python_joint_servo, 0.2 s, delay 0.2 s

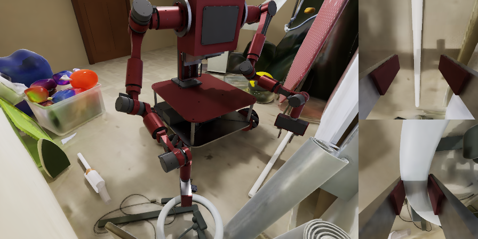R joints 131 -69 -115 -45 33 81 -62, 510 -438 118, -1 1 -100, 89 -45 -1, 30. L joints -111 -123 68 -70 38 82 -101, 503 304 158, 1 0 -100, 95 30 1, 61. Torso joints 128. Base. Camera 895 -690 873, -71 41 -56, 50 87 0
right.servo_j([2.283, -1.196, -2.007, -0.790, 0.570, 1.421, -1.082])
right.gripper.move(0.030)
left.servo_j([-1.931, -2.145, 1.182, -1.230, 0.656, 1.424, -1.756])
left.gripper.move(0.061)
torso.move(0.128)
base.move(0.000, 0.000, 0.000)

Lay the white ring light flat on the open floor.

right.gripper.move(0.000)
left.gripper.move(0.059)
base.move(-0.015, 0.001, 0.000)
